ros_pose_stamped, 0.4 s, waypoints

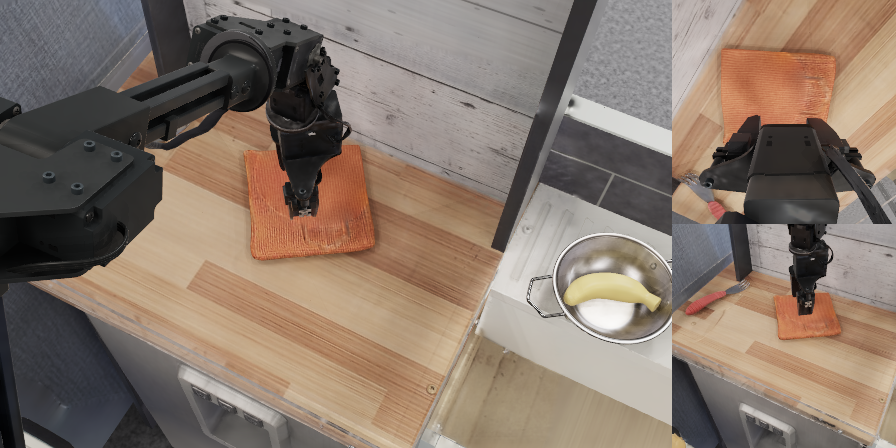R 340 25 49, 0 1 -100, -78 -63 -1, 40. Camera 26 -184 604, 45 25 -86, 48 -88 0
pose: {position: {x: 0.3401, y: 0.0255, z: 0.0486}, orientation: {x: -0.901, y: 0.433, z: 0.004, w: 0.006}}
gripper: {position: 0.0398}

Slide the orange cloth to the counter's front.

pose: {position: {x: 0.3372, y: 0.0248, z: 0.0131}, orientation: {x: -0.901, y: 0.434, z: 0.001, w: 0.006}}
gripper: {position: 0.0400}
